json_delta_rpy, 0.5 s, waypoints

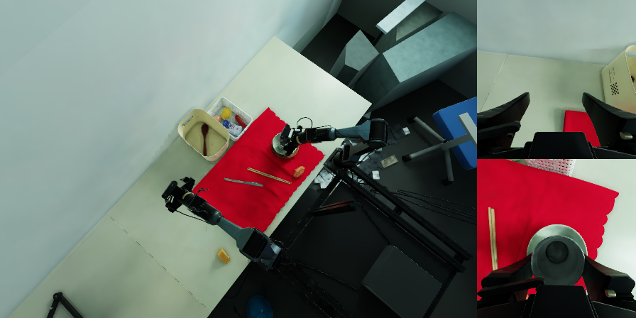R 273 -179 86, 37 8 -93, 24 -97 1, 72. L 505 363 202, 66 9 -74, 13 -99 -1, 100. Camera 195 311 1376, 16 -20 -97, -77 -64 1

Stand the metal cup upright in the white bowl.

{"right": {"position": {"x": -0.6, "y": -0.2, "z": -7.2}, "rotation": {"roll": -0.9, "pitch": 0.5, "yaw": 0.9}, "grip": 0.32}, "left": {"position": {"x": -0.2, "y": -0.1, "z": -0.8}, "rotation": {"roll": 0.2, "pitch": 0.0, "yaw": -0.3}}}
